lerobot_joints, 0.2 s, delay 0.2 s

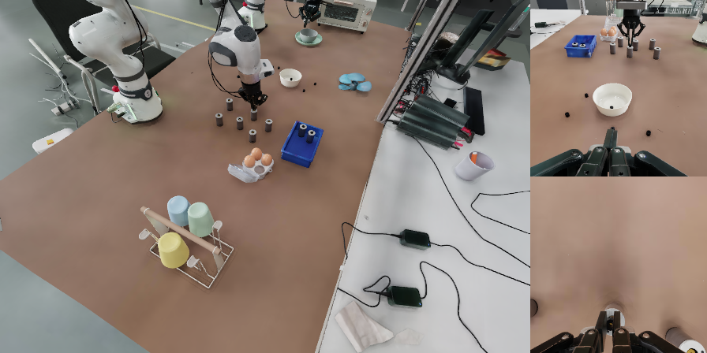R joints -9 14 32 -143 19 159 -88, 433 -302 73, -1 26 -97, 100 5 0, 11. L joints -68 -4 63 -149 -78 123 142, 421 308 201, 8 -86 -50, -100 -9 0, 0. Camera 832 -1083 769, -21 54 -82, 89 45 6
{"right_j1.pos": -8.7, "right_j2.pos": 13.5, "right_j3.pos": 32.0, "right_j4.pos": -143.5, "right_j5.pos": 19.5, "right_j6.pos": 159.3, "right_j7.pos": -87.8, "right_grip.pos": 13, "left_j1.pos": -68.0, "left_j2.pos": -3.6, "left_j3.pos": 63.3, "left_j4.pos": -149.3, "left_j5.pos": -78.4, "left_j6.pos": 123.0, "left_j7.pos": 142.4, "left_grip.pos": 0}

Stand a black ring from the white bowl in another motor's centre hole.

{"right_j1.pos": -8.3, "right_j2.pos": 14.4, "right_j3.pos": 31.5, "right_j4.pos": -143.1, "right_j5.pos": 18.6, "right_j6.pos": 159.7, "right_j7.pos": -87.3, "right_grip.pos": 0, "left_j1.pos": -68.0, "left_j2.pos": -3.6, "left_j3.pos": 63.3, "left_j4.pos": -149.3, "left_j5.pos": -78.4, "left_j6.pos": 123.0, "left_j7.pos": 142.4, "left_grip.pos": 1}
